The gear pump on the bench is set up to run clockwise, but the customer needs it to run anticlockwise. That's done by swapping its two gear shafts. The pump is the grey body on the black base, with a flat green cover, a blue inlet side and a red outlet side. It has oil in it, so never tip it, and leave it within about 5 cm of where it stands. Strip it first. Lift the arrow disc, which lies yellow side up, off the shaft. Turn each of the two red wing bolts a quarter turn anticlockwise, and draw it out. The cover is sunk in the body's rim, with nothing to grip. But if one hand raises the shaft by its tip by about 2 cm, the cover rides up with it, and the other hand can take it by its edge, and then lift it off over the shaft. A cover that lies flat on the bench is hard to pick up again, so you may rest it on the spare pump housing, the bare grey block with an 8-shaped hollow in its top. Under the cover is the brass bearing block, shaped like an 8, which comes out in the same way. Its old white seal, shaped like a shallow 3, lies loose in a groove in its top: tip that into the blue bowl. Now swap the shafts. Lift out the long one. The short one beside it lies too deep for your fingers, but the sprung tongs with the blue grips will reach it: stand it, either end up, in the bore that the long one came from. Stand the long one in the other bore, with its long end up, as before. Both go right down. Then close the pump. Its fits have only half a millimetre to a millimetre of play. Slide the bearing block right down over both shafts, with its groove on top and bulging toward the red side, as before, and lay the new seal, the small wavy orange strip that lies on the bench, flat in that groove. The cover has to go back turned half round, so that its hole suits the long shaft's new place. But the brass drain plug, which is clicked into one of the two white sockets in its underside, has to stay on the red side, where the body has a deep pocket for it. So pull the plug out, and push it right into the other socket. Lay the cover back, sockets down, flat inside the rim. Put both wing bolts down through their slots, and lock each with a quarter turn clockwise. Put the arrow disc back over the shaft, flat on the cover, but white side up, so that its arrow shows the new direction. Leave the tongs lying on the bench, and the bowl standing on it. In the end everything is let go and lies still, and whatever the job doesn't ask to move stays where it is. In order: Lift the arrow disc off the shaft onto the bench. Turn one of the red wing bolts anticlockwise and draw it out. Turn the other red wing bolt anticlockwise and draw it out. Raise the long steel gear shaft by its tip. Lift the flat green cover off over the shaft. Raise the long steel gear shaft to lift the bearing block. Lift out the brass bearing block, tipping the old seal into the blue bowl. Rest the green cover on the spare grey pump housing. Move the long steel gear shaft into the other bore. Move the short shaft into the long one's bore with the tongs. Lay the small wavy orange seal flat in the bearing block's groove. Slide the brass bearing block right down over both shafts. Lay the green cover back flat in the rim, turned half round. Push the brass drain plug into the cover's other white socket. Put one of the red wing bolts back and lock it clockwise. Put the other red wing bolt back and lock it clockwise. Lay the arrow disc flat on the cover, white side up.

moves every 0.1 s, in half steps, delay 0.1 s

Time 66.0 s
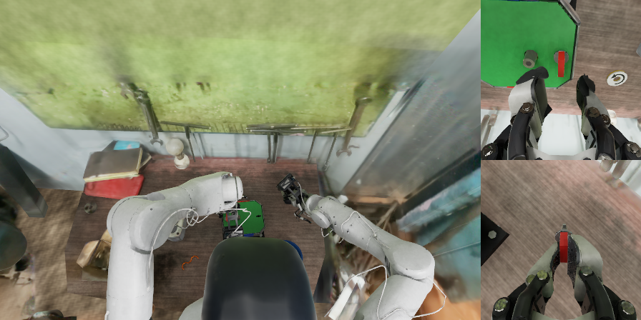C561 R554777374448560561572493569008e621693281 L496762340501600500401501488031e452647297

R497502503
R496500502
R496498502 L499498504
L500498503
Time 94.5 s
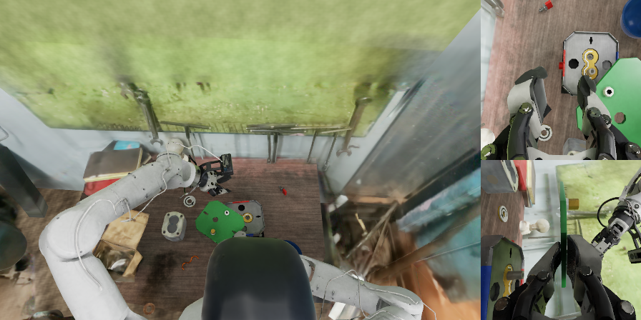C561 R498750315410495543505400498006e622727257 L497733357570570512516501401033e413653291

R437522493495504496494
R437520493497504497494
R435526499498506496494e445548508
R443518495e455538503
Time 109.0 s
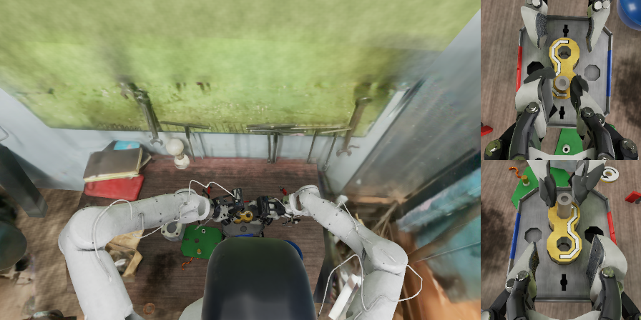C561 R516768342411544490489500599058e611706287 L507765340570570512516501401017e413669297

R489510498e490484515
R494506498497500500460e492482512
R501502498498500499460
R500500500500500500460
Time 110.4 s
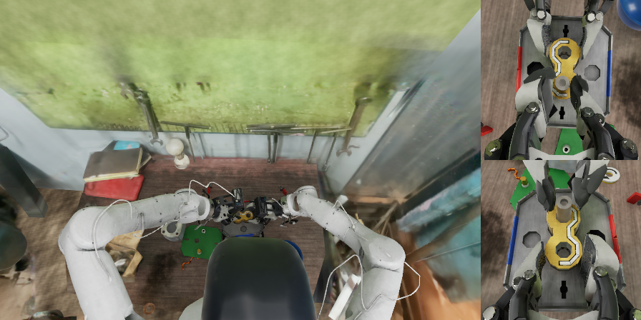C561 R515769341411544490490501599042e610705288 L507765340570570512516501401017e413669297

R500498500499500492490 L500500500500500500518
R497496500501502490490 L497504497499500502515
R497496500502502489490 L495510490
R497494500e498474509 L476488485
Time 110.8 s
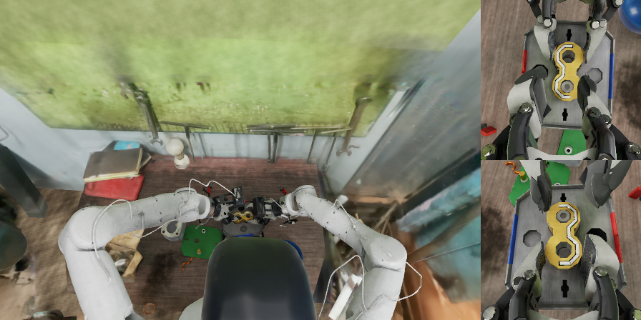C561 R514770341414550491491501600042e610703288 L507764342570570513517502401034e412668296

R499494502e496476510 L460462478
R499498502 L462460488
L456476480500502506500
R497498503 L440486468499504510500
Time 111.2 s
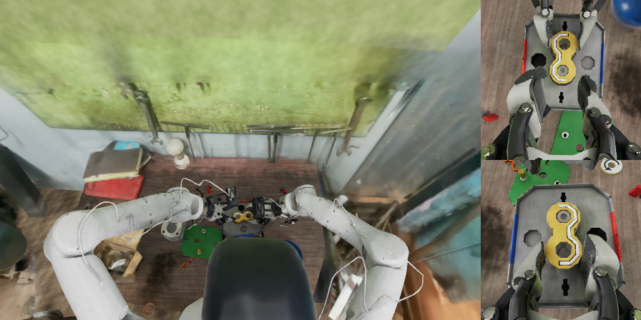C561 R515769341414551491491501600042e610700289 L500758338569571512516502401034e407664291

L455490476498504506500
R497494503e495480509 L460510473498506511500
R497490503e494476510 L452530461500510521500e483496485
R499492502 L467522471498508514500e486500488
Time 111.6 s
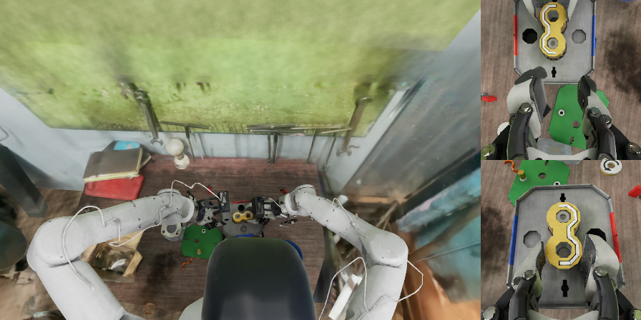C561 R514769341415551491491501600042e610698290 L489760331561579508510503401034e402661287

R499482502 L474524472497508516500
R499472502 L467536468499510523500
R500470503 L469536465498510520500
R502482501 L483522480498506511500
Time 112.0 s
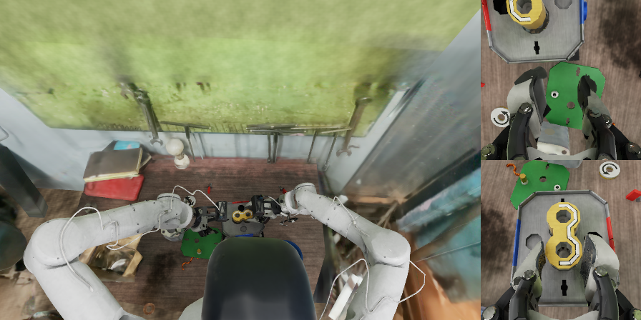C561 R514765341415551491491501600042e610695290 L484765327552585505504503400034e402660287

R500486500e499478504 L485518484499504510500
R500484500e498474506 L482520481499506513500
R499484502 L483520480498506511500
R499486502 L488516484498504509500
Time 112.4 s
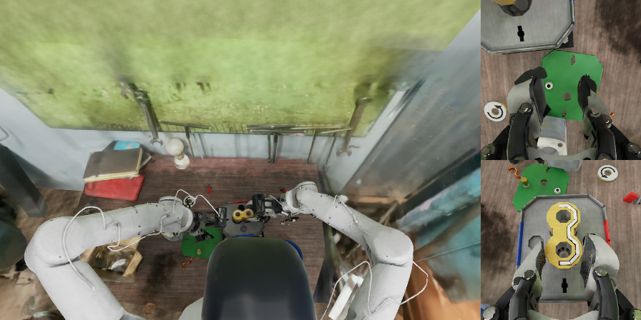C561 R514762342414551491491501600042e610692291 L481768324546589503501503400034e403660287

R497490500 L488514487499504507500
R498492499 L489512488500504506500
R500492500 L491510489500502506500
R500492500e496482505 L491510489498502506500
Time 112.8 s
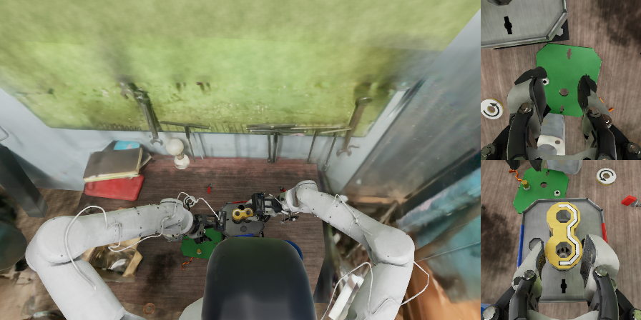C561 R514761341414551491490501600042e610690291 L479770322542591502499503400034e404659288

R502492501e496478505 L491510489498502506500
R500494500 L492508491499502504500
R498496499 L495506493
R498496499 L497504495
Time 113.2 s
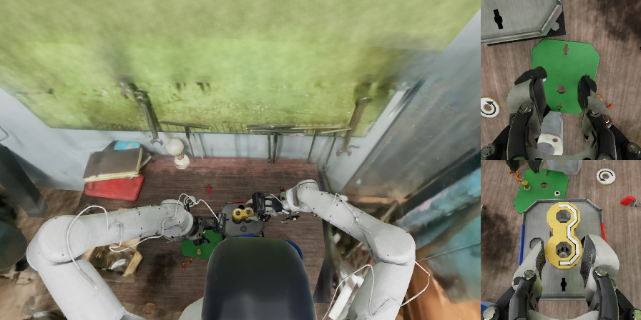C561 R514760341415551491491501600042e610688291 L478772321540592501498502400034e404659288

L498502496
L498502496
L498502496
hold
hold
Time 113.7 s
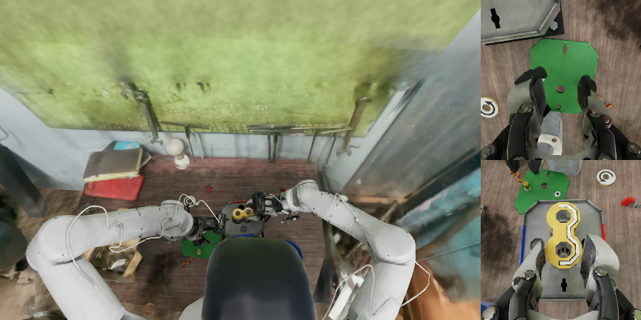C561 R514760341414551491491501600042e611688290 L477772321540592501498502400034e405659289

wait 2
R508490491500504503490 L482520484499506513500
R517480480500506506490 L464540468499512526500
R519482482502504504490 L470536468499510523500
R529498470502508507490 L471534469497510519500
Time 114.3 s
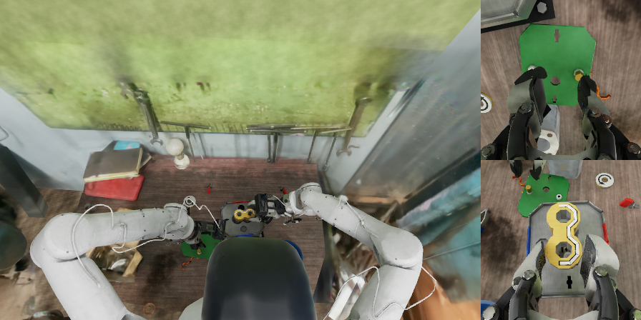C561 R517756338412548495495500600042e617688285 L471778316526596499491501400034e408659291

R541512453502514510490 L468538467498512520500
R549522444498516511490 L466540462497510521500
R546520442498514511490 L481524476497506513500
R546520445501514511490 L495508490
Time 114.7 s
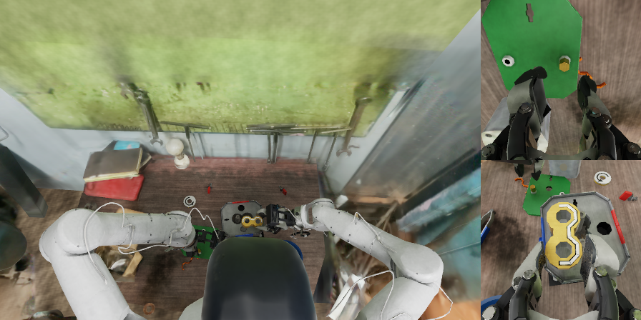C561 R525759330409541505504499600042e626689275 L466783311515599496486498401034e411659293

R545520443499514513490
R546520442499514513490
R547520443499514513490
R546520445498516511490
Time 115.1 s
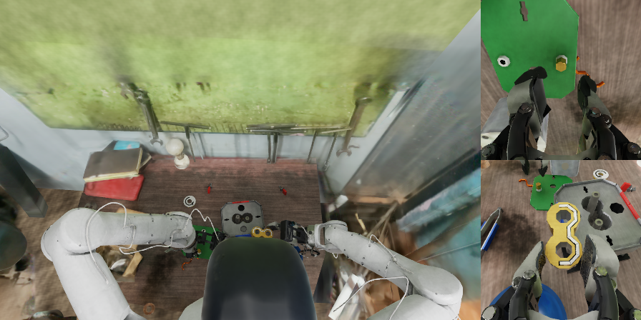C561 R535762319406532515515498599042e634692261 L466783311515599496486498401034e411660293

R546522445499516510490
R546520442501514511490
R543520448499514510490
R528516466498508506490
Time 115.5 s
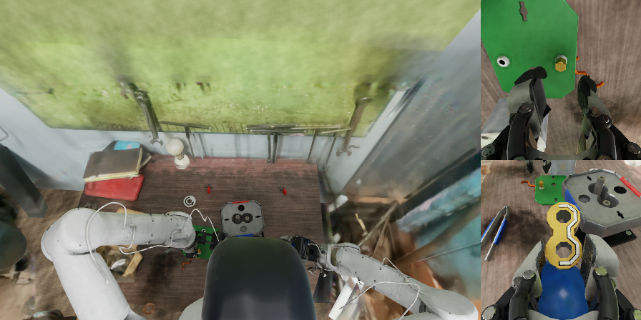C561 R545765309406524526526498597042e638693249 L466784311515599496486498401034e411660293

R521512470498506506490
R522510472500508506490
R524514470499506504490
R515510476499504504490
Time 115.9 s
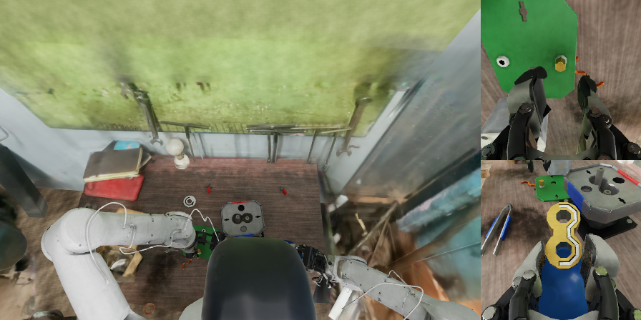C561 R549767303407520530531500595042e639693243 L466784311515599496486498401034e411660293

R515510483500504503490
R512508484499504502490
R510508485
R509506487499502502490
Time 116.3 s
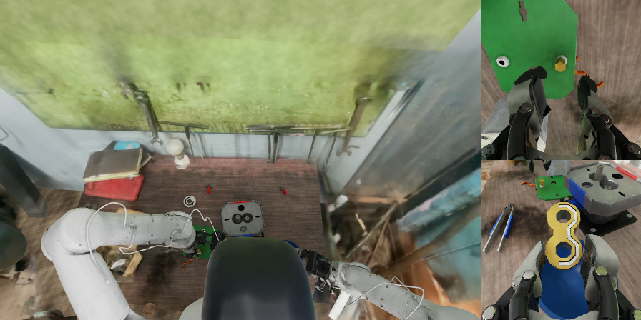C561 R551768301407519533533500594042e639693241 L466784311515599496485498401034e411660293

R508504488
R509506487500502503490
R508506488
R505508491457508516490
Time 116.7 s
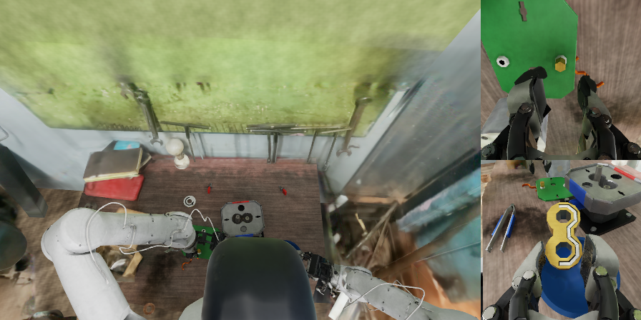C561 R553768299407516534535501594042e639693240 L466784311515599496485498401034e411660293

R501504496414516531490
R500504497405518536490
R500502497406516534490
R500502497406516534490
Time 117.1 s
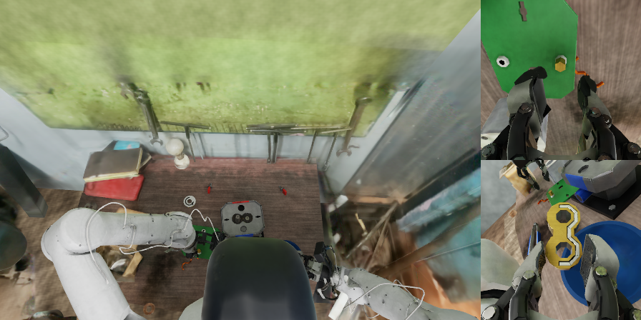C561 R553769299408517535537567564042e639693240 L466784311515599496485498401034e411660293

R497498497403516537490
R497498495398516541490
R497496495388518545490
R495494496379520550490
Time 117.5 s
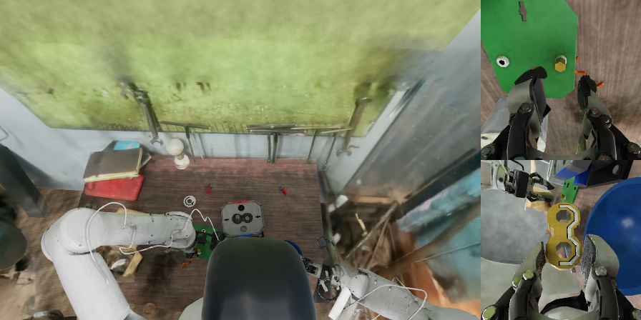C561 R554771300409519536524596511042e639693241 L466784311515599496485498401034e411660293

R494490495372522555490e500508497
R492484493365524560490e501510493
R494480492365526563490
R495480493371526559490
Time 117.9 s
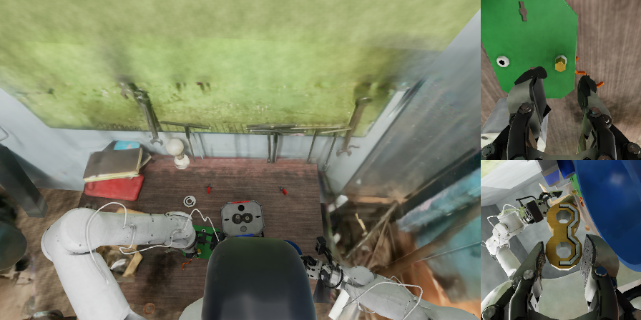C561 R553771299409520535493577437042e639694241 L466784311515599496485498401034e411660293

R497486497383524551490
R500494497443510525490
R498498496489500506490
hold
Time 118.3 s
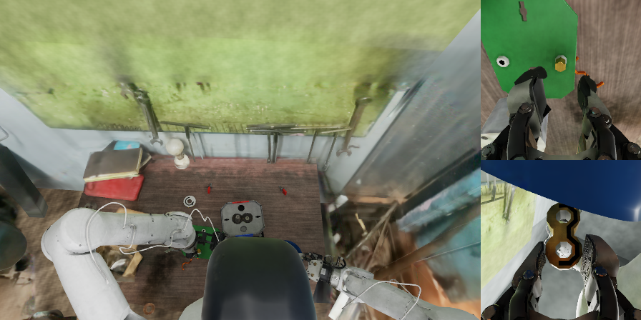C561 R553770299408518535472533410042e639694241 L466784311515599496485498401034e411660293

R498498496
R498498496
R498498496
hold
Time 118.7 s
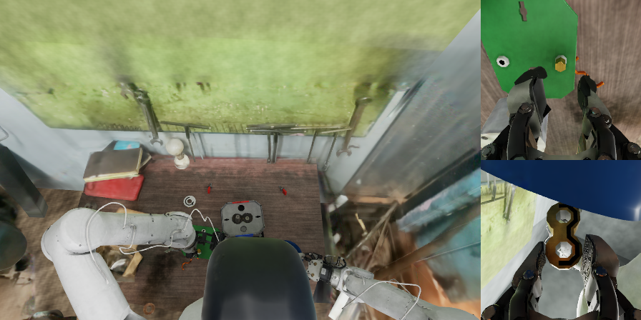C561 R553769298408518535472533410042e639694241 L466784311515599496485498401034e411660293

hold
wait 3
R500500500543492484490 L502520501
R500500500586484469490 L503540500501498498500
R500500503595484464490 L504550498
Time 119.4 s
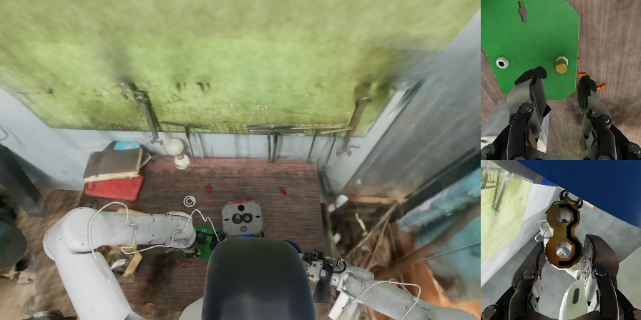C561 R553770298408517535483563424042e639694241 L467787311515599497486499401034e412662295

R500500503595484464490 L501552496497496500500
R499496502594482466490 L501540498
R502496504594484466490 L501526498
R502496507597484465490 L503512500
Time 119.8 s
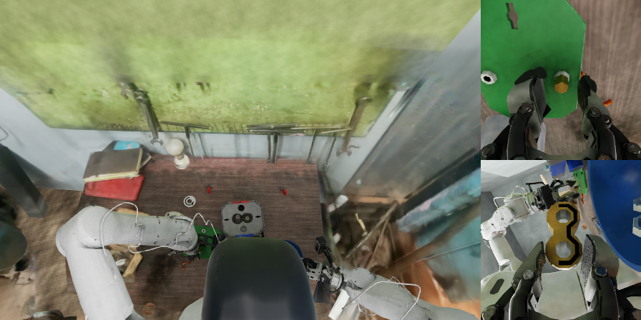C561 R553770298408518534516598494042e639694241 L467796311515599496487498401034e415668297

R500494506597484465490
R499494504601482464490
R499490504611480462490
R500488503621478460490 L502500501501500498466
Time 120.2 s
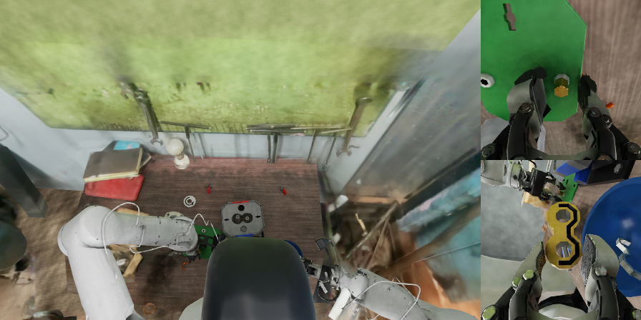C561 R553771299408520535536579550042e639694240 L467796311515599496487498401028e415669297

R499484502630474458490 L502500501501500498466
R496480499637470456490 L500500500500500500479
R493478496640468456490 L498500499500500500485
R497474524595476471490 L498500499500500500485
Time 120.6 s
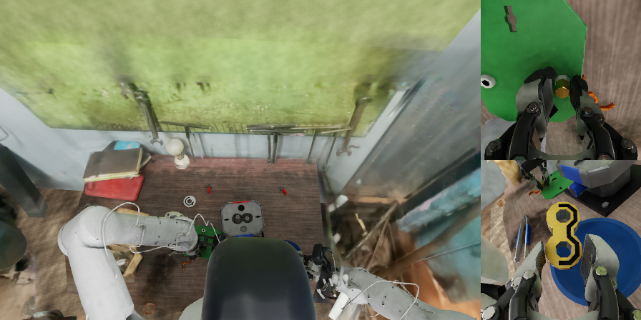C561 R554771300409521536540520590042e639694240 L467796311515599496487498401016e415669297

R503474551542486486490 L498500499500500500485
R512482574509498492490e498510514
R514490578501500493490e495512517 L498496499
R515498574498500493490 L498492499
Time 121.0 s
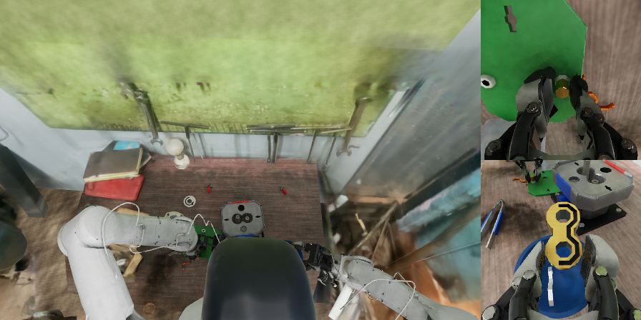C561 R556769313409524533534502594042e639695244 L467796310516599496487498401016e415668297

R513498570499500492490 L500490500
R516502570498500490490 L500488503
R519506572498500490490 L500488503
R520508571499500489490 L500488503
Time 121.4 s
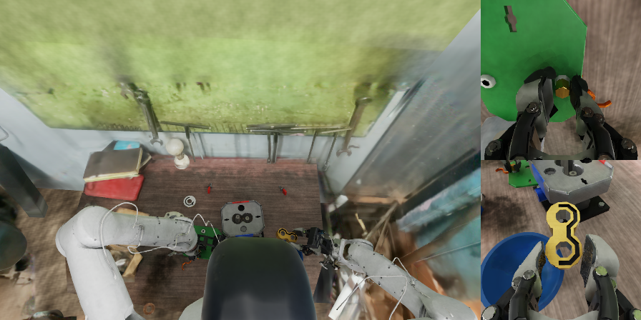C561 R559771324411532532534502594042e637697250 L467794310515599496487498401016e414667297

R521516567498500487490 L500490503
R521520564498500487490 L500490503
R519522557498500487490 L502490501
R513510540499500492490 L502490501e490500494
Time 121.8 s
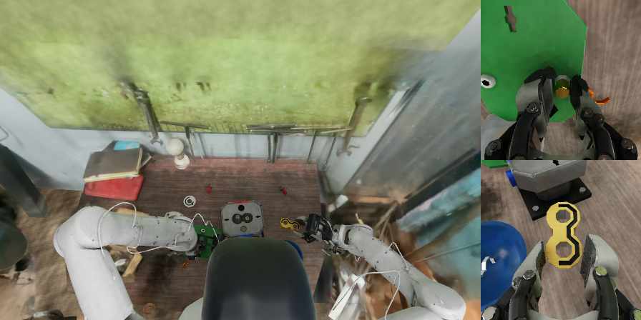C561 R563777336414542530534502594042e635699257 L467793310515599496487498401016e413666296

R511514521500500494490 L500494503e491502495
R511520509500500494490
R510524504498500496490
R509520502498500496490
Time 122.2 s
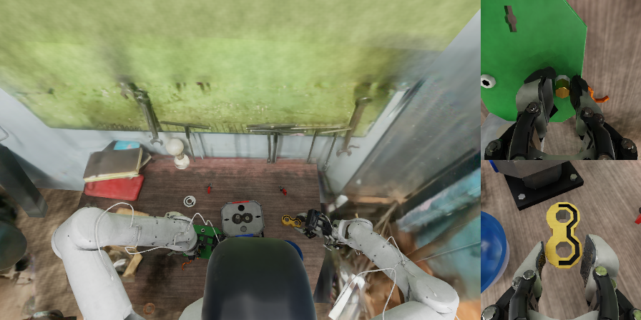C561 R566781338416546529533501594042e633700260 L467792310515599496487498401016e413666296

R506514502
R503510503500500497490
R503510503
R503508503498500499490
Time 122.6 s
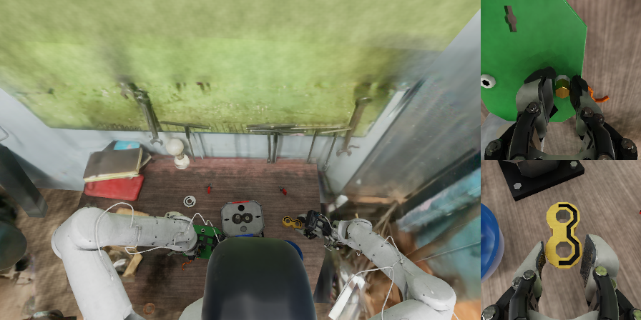C561 R567785338418549528533501594042e632701261 L467792310515599496487498401016e413666296

R503508503
R503508503500500497490
R503504503
hold
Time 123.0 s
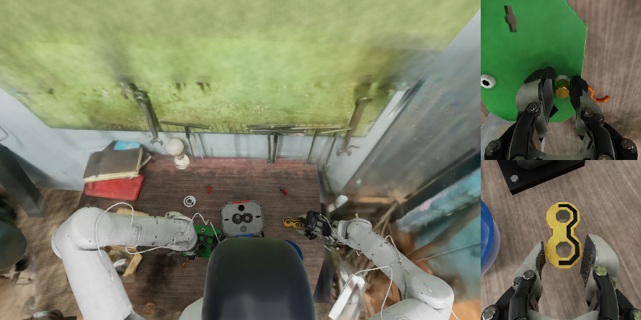C561 R568787338419551528533501594042e632701262 L467792310515599496487498401016e413666296

R497496503
R497496503
R497496503
R497496503
R500496503
R500498503
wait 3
R499514502 L504490490
R500532503 L506480481
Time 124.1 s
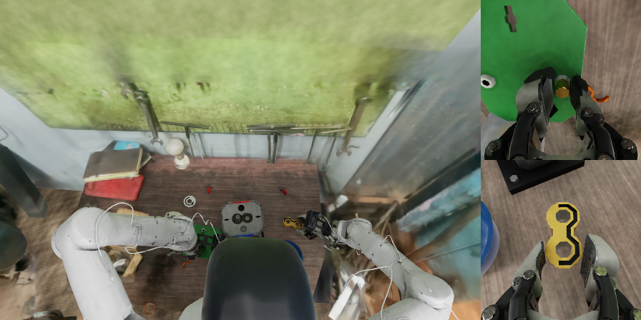C561 R568786339418550529533500594042e632702263 L467791310515599496487498401016e412665295

R501536496 L507462480
R502530494 L505446483
R500516497500500500519 L505434486
R500508497500500500519 L503430487
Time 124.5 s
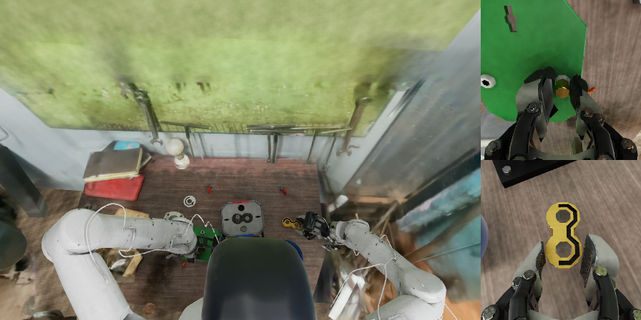C561 R568791339418550529533500594043e630704264 L467782306515599496488498401016e409660292

R501504496498500499516 L502430491501498498490
R503506497 L500432494501496498490e469470462
R507476495 L496458507503484500490e473488473
R511448494 L493482520503474500490
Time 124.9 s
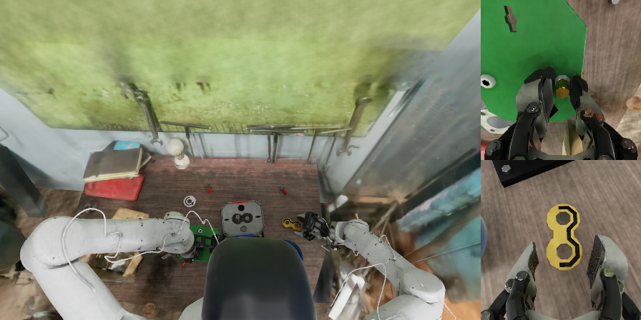C561 R568790338419551528533501594060e631703263 L467770305515599497494498400016e404654286

R496430502500502494500 L486498525502468501490
R477432501498500490500 L484502534503462500490
R453440502496498489500 L483504528503466500490
R444452504496500483500 L484506521502472501490
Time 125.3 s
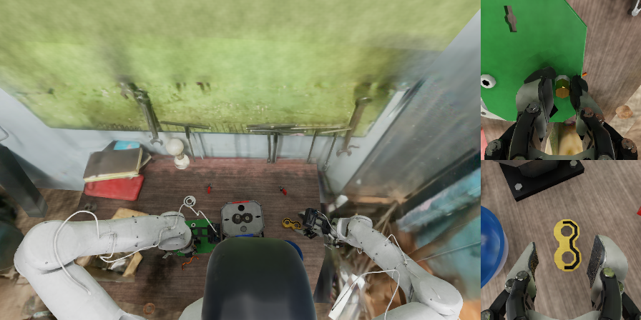C561 R564779338423557527534502594060e634697260 L464770311515599503518500402016e402655284

R435456501495500482500 L486506519500474503490
R432460502495498482474 L486506522502474501490
R429466502494498479474 L487506523502472501490
R435470501495498482484 L488504519500476500490
